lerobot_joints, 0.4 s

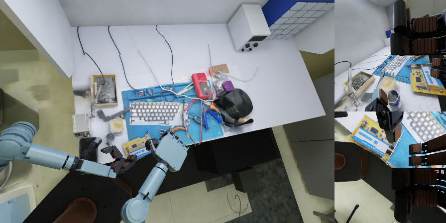R joints 145 -112 11 28 -23 -49 -83, 571 -60 65, -29 20 -94, -85 40 34, 35, tips -73 -75 107, -78 -119 114, -55 -131 113, -14 -82 62, 5 -92 53. L joints -97 -99 -83 97 -50 -76 -36, 448 76 107, 87 37 -31, 37 -93 -7, 119, tips -79 56 118, -106 188 105, -82 202 100, -12 83 62, 8 92 53. Camera 474 10 750, 32 -2 -95, 60 -77 22
{"right_j1.pos": 144.8, "right_j2.pos": -112.4, "right_j3.pos": 11.0, "right_j4.pos": 28.2, "right_j5.pos": -22.9, "right_j6.pos": -49.4, "right_j7.pos": -82.7, "right_grip.pos": 24, "right_thumb_x.pos": -72.7, "right_thumb_y.pos": -74.5, "right_thumb_z.pos": 106.9, "right_index_x.pos": -77.7, "right_index_y.pos": -119.3, "right_index_z.pos": 114.5, "right_middle_x.pos": -55.1, "right_middle_y.pos": -130.9, "right_middle_z.pos": 112.5, "right_ring_x.pos": -14.1, "right_ring_y.pos": -81.6, "right_ring_z.pos": 61.6, "right_little_x.pos": 5.4, "right_little_y.pos": -92.0, "right_little_z.pos": 53.0, "left_j1.pos": -97.1, "left_j2.pos": -98.8, "left_j3.pos": -83.4, "left_j4.pos": 97.4, "left_j5.pos": -50.0, "left_j6.pos": -75.5, "left_j7.pos": -36.3, "left_grip.pos": 81, "left_thumb_x.pos": -78.9, "left_thumb_y.pos": 55.6, "left_thumb_z.pos": 118.2, "left_index_x.pos": -105.6, "left_index_y.pos": 188.0, "left_index_z.pos": 104.9, "left_middle_x.pos": -81.7, "left_middle_y.pos": 201.7, "left_middle_z.pos": 99.9, "left_ring_x.pos": -12.1, "left_ring_y.pos": 82.8, "left_ring_z.pos": 61.6, "left_little_x.pos": 8.3, "left_little_y.pos": 91.9, "left_little_z.pos": 53.4}

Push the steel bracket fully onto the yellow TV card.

{"done": true}
